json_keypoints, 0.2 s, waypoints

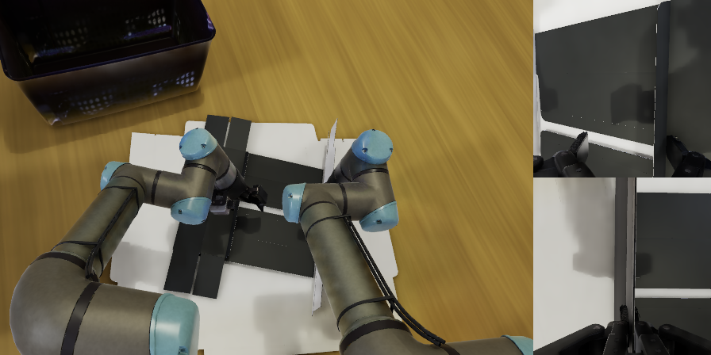R 540 -364 124, 1 3 -100, 22 97 3, 4. L 564 -164 60, -11 -45 -89, 20 86 -47, 80. Camera 136 -5 1114, 43 -18 -88, -8 -98 16
{"right": {"points": [538.6, -368.1, 244.3, 537.4, -375.8, 124.0, 542.6, -352.8, 124.7]}, "left": {"points": [577.4, -110.1, 165.8, 574.2, -121.2, 36.3, 554.1, -207.6, 82.9]}}

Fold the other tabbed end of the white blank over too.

{"right": {"points": [538.5, -368.0, 244.3, 537.8, -374.0, 124.0, 542.2, -354.6, 124.7]}, "left": {"points": [576.2, -116.1, 166.7, 573.1, -127.5, 37.2, 552.9, -213.6, 83.9]}}
